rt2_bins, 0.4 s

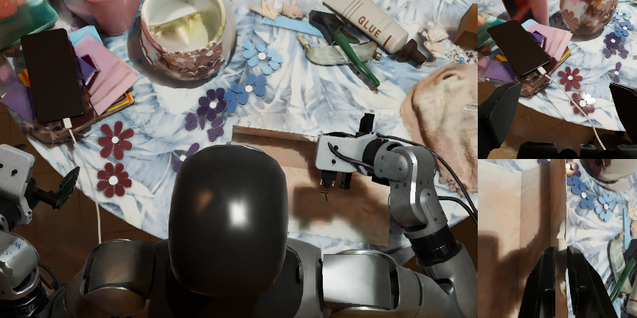R 227 -126 113, 36 59 -72, 92 -10 38, 9. L 157 284 188, 76 -28 -58, -35 -94 -1, 82. Camera -26 -2 1053, 23 1 -97, 5 -100 0

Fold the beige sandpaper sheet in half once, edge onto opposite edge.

0 89 132 128 126 110 128 255 128 128 128 128 128 128 0
